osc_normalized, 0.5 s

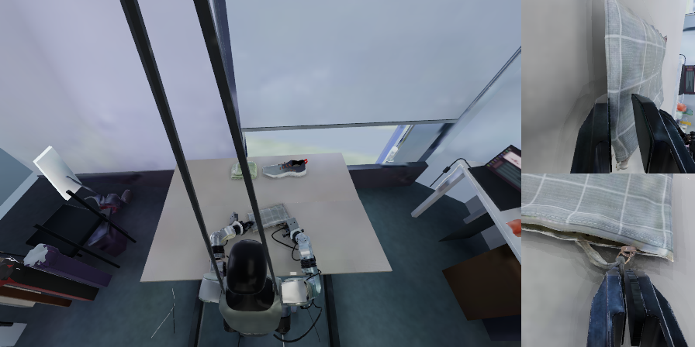R 345 -148 22, 67 43 -61, 53 -85 -1, 4. L 356 37 30, 54 -66 -52, 20 -50 84, 13. Camera -129 -52 1052, 63 4 -77, 4 -100 -2

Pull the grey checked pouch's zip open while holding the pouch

[0.038, -0.098, -0.004, 0.006, 0.001, 0.001, 1.00, 0.001, 0.002, 0.000, 0.000, 0.000, 0.000, 1.00]
